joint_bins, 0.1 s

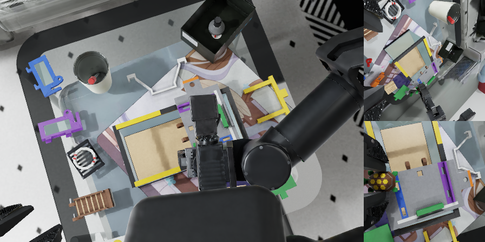R joints -75 -36 122 -139 -127 -40 -84, 251 -74 175, 25 -6 -97, -25 -97 0, 33. L joints 50 34 41 -137 41 49 -60, 225 257 265, 34 -78 -52, -63 -60 49, 82. Camera 130 16 1174, 20 -7 -98, -33 -94 0

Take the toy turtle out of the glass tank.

126 126 132 125 129 126 128 0 128 128 128 128 128 128 128 255
